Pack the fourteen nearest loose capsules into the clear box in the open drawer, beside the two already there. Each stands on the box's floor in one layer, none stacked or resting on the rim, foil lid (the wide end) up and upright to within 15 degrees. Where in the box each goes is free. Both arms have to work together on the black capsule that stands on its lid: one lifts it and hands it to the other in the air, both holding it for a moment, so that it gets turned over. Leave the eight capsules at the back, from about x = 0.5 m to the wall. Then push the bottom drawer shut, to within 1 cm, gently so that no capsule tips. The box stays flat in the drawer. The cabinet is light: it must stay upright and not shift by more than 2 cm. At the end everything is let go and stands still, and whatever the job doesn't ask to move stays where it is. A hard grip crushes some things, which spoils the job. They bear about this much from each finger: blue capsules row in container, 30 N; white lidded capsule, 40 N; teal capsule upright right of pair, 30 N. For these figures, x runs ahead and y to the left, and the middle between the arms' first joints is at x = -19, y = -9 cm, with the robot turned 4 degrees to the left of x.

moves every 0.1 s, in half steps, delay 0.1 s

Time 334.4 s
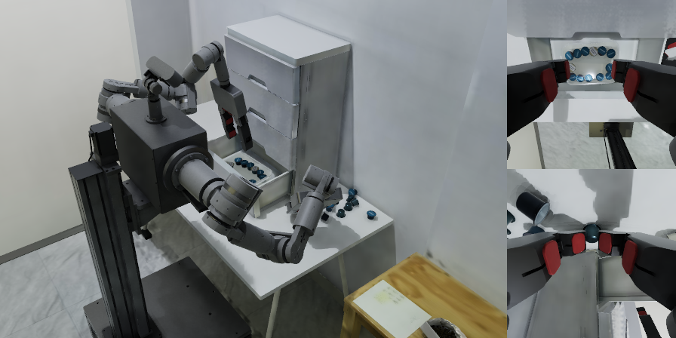C534 R554819653488575565401498483003e529762529 L487767707518598513554502416106e432708721

R503476490500500500506
R502462487
R503458485
R502458484
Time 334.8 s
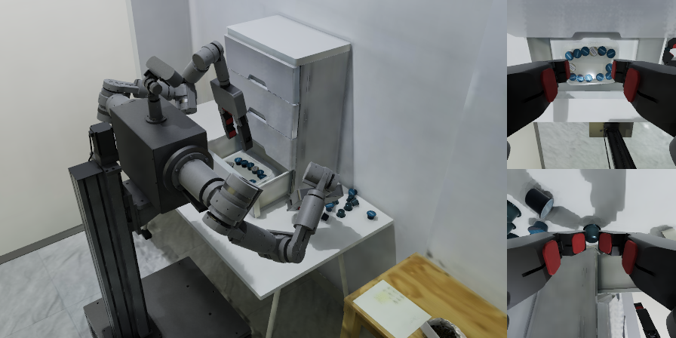C534 R554812651488575565402499482003e531760529 L487767707518598513554502416106e432708721

R502470487
R503482492
R502492497
hold
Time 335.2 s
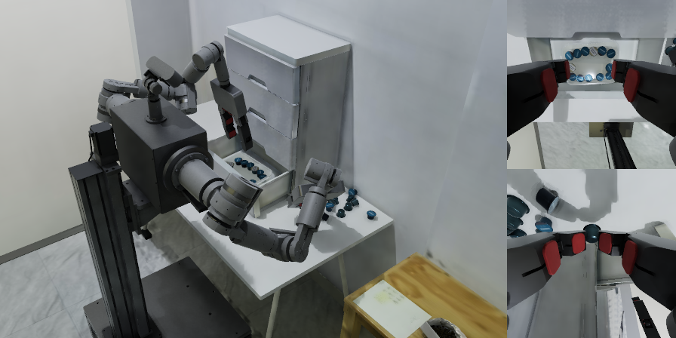C534 R554808649488575565402499482003e532759528 L487767707518598513554502416106e432708721

hold
hold
R498494499500504503508 L503500495498500499500
R495486497501506508500 L508502489495502497500
R490476486502520528500 L515504472489502495500
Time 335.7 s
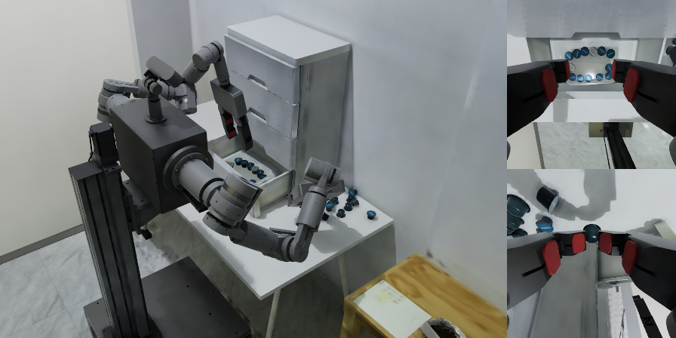C534 R554806649487574566401497484003e532759528 L487767707518597513554501416106e431709721

R486468478504534547500 L522506459483504493500e487508515
R482468470503548568500 L532506442476506488500e484518518
R477472464504554584500 L538508429472506488500
R475472460500552590500 L541510421470506486500
